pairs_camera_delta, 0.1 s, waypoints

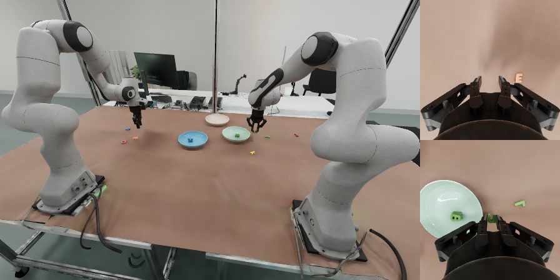R 307 -71 1172, -1 85 52, 98 12 -18, 21. L -515 -111 1245, -1 85 53, 10 52 -85, 43. Camera 625, 0 -85 -53

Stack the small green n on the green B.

R: position x=-61 y=-1 z=-2 rotation rx=+0.2 ry=-1.7 rz=-1.0 grip=-21 | L: position x=-58 y=-4 z=+22 rotation rx=-0.3 ry=+5.3 rz=+2.9 grip=+1
